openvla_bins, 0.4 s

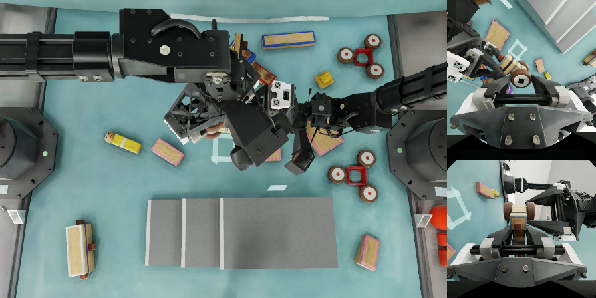R 16 -83 563, -100 -9 -3, 4 -19 -98, 29. L -22 -58 523, -7 20 98, -76 62 -18, 51. Camera 668, 1 -21 -98

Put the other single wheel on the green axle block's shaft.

128 128 128 127 128 128 0 128 128 128 129 127 129 57
